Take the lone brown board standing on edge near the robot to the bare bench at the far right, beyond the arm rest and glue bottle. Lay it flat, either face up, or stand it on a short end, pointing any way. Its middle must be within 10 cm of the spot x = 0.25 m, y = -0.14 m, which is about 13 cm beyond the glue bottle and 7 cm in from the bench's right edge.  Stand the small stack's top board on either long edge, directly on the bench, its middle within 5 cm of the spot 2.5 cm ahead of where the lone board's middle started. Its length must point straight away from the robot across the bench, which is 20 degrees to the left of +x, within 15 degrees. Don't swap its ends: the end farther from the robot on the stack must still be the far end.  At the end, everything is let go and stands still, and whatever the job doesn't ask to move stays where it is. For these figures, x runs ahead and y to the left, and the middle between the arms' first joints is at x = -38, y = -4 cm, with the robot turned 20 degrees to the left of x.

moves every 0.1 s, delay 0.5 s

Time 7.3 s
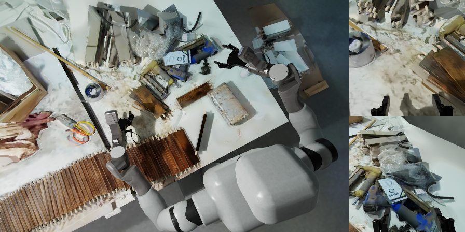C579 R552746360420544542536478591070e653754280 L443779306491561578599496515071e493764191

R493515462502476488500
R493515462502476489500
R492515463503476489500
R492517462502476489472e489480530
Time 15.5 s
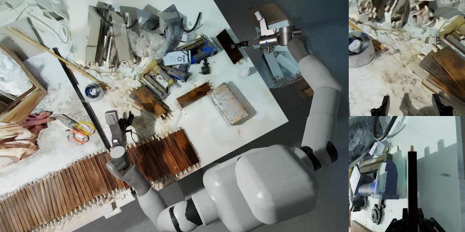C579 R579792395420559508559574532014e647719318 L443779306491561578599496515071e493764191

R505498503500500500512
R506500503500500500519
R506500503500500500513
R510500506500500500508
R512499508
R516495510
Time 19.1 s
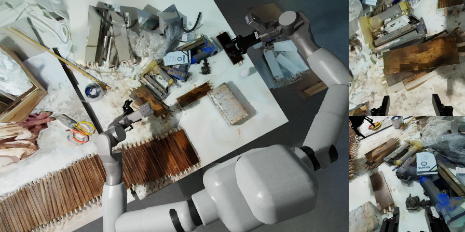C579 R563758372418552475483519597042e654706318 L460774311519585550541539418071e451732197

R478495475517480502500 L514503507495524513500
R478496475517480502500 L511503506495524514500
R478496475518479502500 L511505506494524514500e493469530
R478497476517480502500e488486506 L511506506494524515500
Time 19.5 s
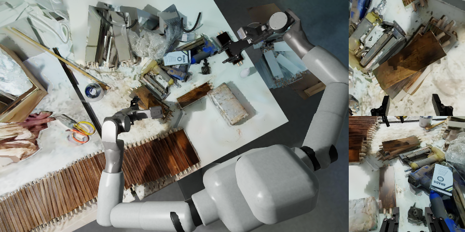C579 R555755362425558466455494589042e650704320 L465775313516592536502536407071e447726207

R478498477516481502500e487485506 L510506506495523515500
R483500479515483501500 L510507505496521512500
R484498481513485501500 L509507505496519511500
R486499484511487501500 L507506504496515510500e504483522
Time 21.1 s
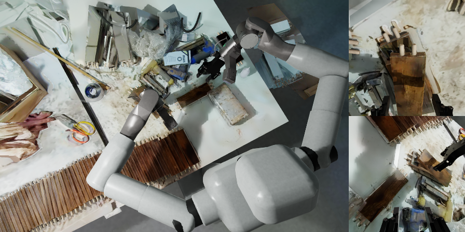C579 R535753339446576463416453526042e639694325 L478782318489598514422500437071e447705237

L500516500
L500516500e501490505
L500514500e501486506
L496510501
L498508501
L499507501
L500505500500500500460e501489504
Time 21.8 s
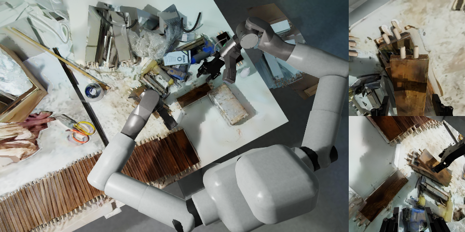C579 R535753339447576463415453525042e639694325 L478787319489598514422500437071e447706238

L500503499500500500460e501485504
L498499500500500501460
L499500499500500500460
L500500500500500500460
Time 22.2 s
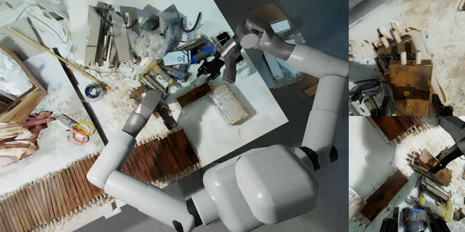C579 R535753339447576463415453525042e639694325 L478791319489598514422500437071e448702240

hold
hold
R496501496502497501500 L502485499501501499490
R493502492504495501500 L503470498501501498490
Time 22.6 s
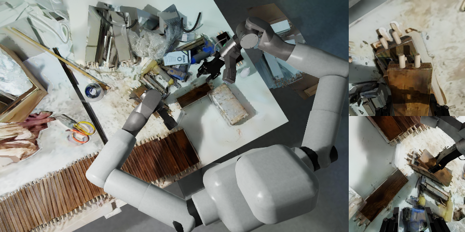C579 R535753339447576463415453525042e639694325 L478792319489598514422500437059e448699241

R488502486506492502500 L513459497506503491490
R486501483508491502500 L522457495510505485490
R484501481509489503500 L528471490512507481490e486494459
R483501480509489503500 L532484489513507479490e488502458
R484501480508489502500 L531492485512507479490
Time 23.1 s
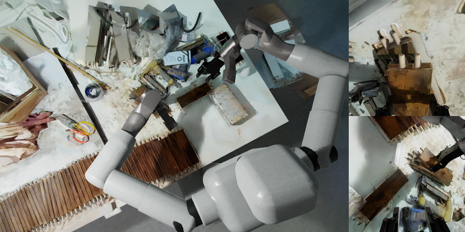C579 R534754339447577464415452523042e638694325 L478789318490599514422501437059e447698239

R484501480508489502500 L533493485512507478490
R485500482508490503500 L532494484512507478490
R487500483507491502500 L531495484511507479490
R488500485506492502500 L527495486509506482490
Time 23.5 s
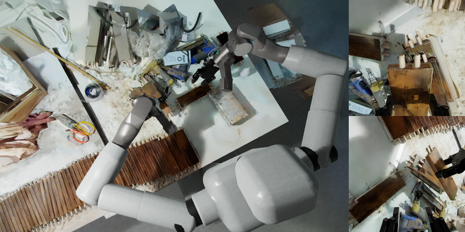C579 R528756332450580467415448503042e635693326 L490774316518594530421532447059e443696224

R488500485506492502500 L525495488508505483490
R491501487505493502500 L521496489507505485490
R492500488504494502500 L518498490506504488490
R493500490503495501500 L513499493505502491490
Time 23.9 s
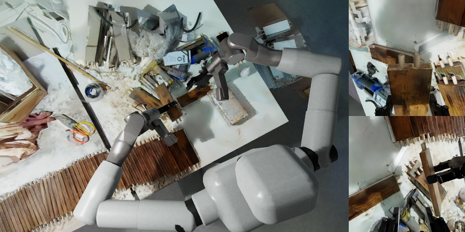C579 R523757327452583470416447488042e631693326 L502771312546579541430561462059e441699212

R493500490503496501500 L511499494504502492490
R496499494502497501500 L506500496502501495490
R498499496 L501502498
R499499498
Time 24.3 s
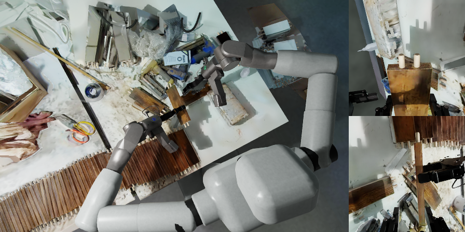C579 R519757322453584473419447474042e628692327 L513768307567558546445581478059e441703206

hold
hold
hold
hold
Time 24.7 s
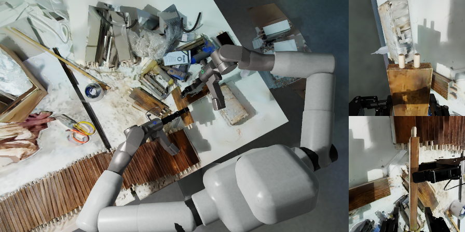C579 R518758320454585474421447470042e626692327 L516768306572552547450585482059e441704205

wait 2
R496506498
R493512497
R491516496
R491517497
R492515497
R493514498
R495511498
R496509499
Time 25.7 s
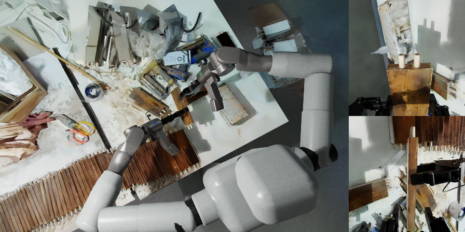C579 R515760319453584474421447469042e624694327 L516768306572552547451585482059e441704205

R498505500499501499460
R500503501499501499460
R500502501500501500471
R500501500500500500486
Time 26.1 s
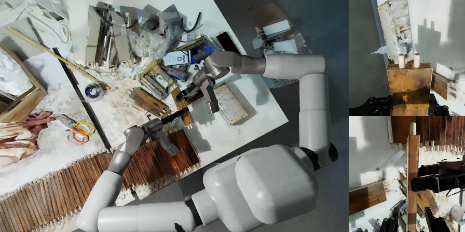C579 R512765318453584473421447469042e621696327 L516768306572552547451585482059e441704205

R500501500500500500486
R500501501500500500486
hold
hold
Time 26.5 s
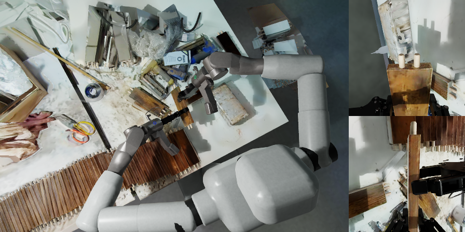C579 R511766317454584473421447469014e620697327 L516768306572552547451585482059e441704205

hold
hold
hold
hold
L500500500500501500514
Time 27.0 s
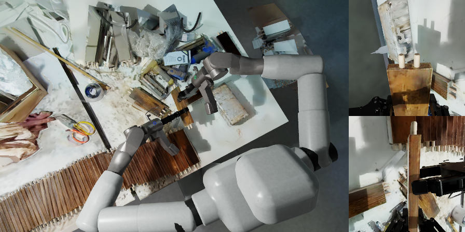C579 R511766317454584473421447469014e620697327 L516768306572552547451585482059e441704205

L500499500500501500512
L500499500500500500510
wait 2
L498501501
L498501501
R503501496501500498490 L492496496
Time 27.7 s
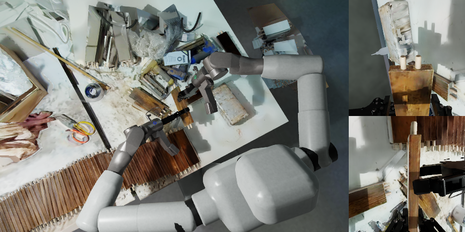C579 R511767318454584473421447469014e620697327 L516768306572552546451585482069e441704205

R506502493502500496490 L485491492
R509502488503499493490 L483488491
R512503484504499490490 L484489492
R516505479505498487490 L486490493
R519506475506497486490 L487491494
R521506473507497484490 L489493495
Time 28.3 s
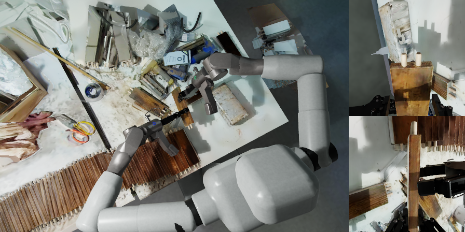C579 R513767316456586474419450469014e619696327 L514766304572552546451585482069e441703203

R523507472508497483490 L490494496
R520511474507497485490 L492495496
R519516476506497486490e469477492 L493496497
R514523482505498489490e471479491 L496498499
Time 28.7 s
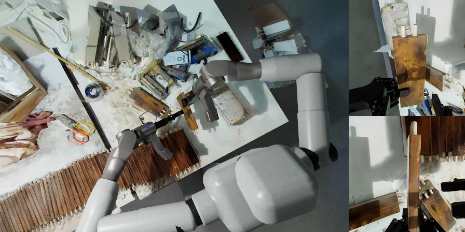C579 R519770309473594480412467465014e615692327 L508762301572552546451585482069e441701197

R510525491505498492490 L498499500
R506525495503499496490
R503525497
R502522499e490501497
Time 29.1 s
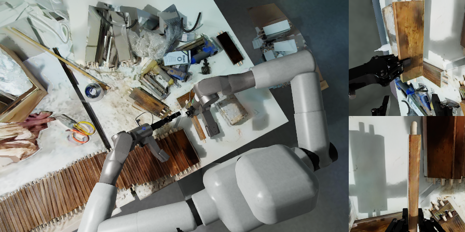C579 R528775298496599487408491462014e606687326 L506760299572552546451585482069e442701195

R501519499e490499497
R501512502
R500510501
R500506500
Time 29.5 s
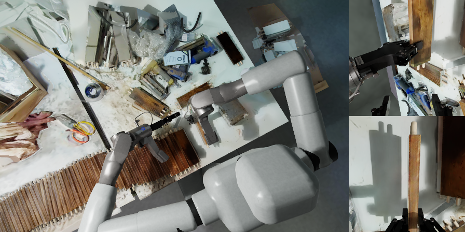C579 R531785295502600493409499460014e599685324 L505760299572552546451585482069e442700194

R500502500
hold
hold
hold
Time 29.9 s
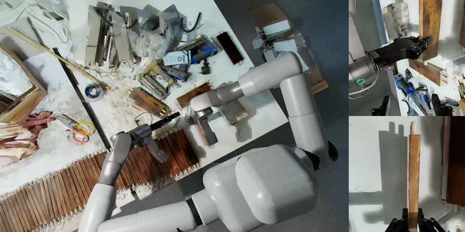C579 R531790295503600493409499460014e596686323 L505760299572552547451585482069e442700194

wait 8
R500502500500500499516
R500502500500500499516
R501501500500500499514
hold
hold
hold
hold
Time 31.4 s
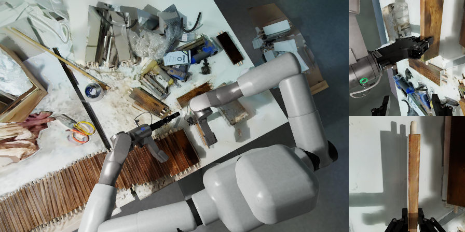C579 R531791295503600493408500460026e596686323 L505760299572552547451585482069e442700194

R500488500500499500512
R499476500500499500512
R498467501500500501508
R499464502
R499466502
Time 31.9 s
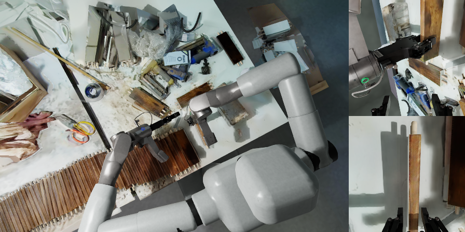C579 R531791295504600493408500460030e596686323 L505760299572552547451585482069e442700194

R498468502e504471493
R499481501e501478494
R499493504
hold
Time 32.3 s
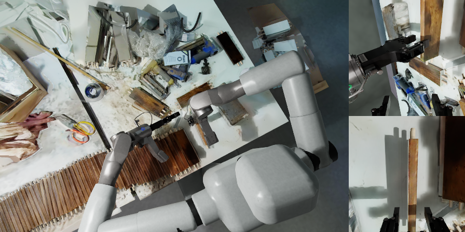C579 R531781295504600492408501460042e597680322 L505760299572552547451585482069e442700194

hold
hold
hold
hold
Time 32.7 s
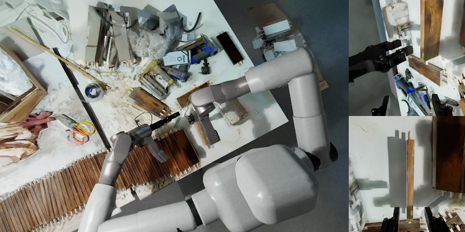C579 R531773295504600492408500460042e599674321 L505760299572552547451585482069e442700194

hold
hold
hold
hold
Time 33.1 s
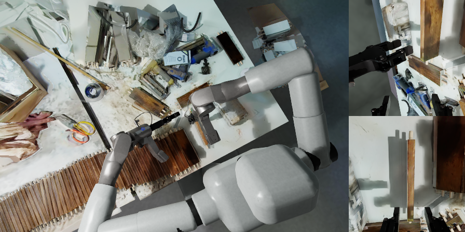C579 R531773295504600492408500460042e599674321 L505760299572552547451585482069e442700194

hold
hold
hold
hold
